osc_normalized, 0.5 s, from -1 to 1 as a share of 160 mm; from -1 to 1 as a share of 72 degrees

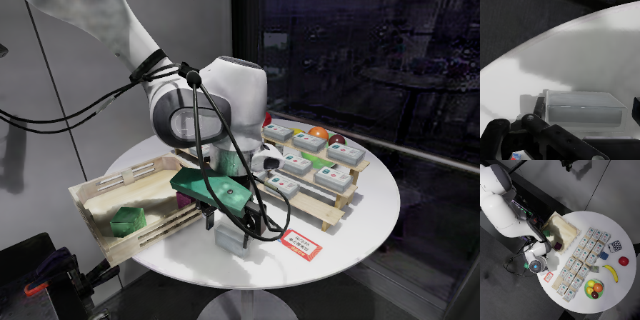R 459 -172 43, -10 3 -99, -26 96 6, 83. Camera 200 -490 453, 60 64 -49, 73 -69 -1

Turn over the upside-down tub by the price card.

[0.000, -0.002, -0.005, -0.093, 0.315, 0.005, -1.00]
